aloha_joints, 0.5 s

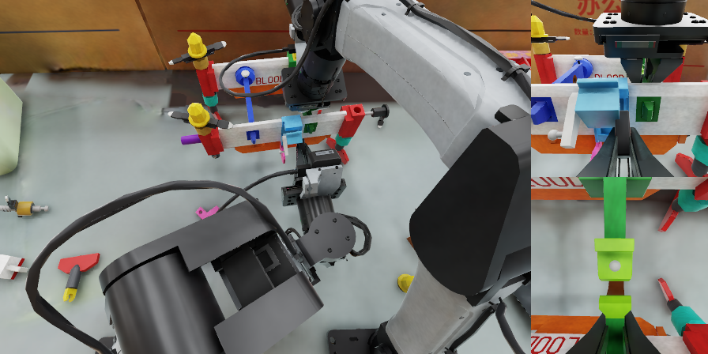R joints 17 114 104 -64 3 10, 431 -82 143, 27 2 -96, 10 -99 1, 10. L joints -61 119 40 86 -68 5, 326 -67 143, 99 12 5, 12 -99 3, 10. Camera 80 6 553, 43 -1 -90, -3 -100 0
[-1.059, 2.080, 0.706, 1.501, -1.184, 0.084, 0.10, 0.289, 1.997, 1.812, -1.113, 0.060, 0.177, 0.10]

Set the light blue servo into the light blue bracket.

[-1.048, 2.065, 0.722, 1.369, -1.166, 0.000, 0.00, 0.288, 1.997, 1.812, -1.113, 0.060, 0.177, 0.00]
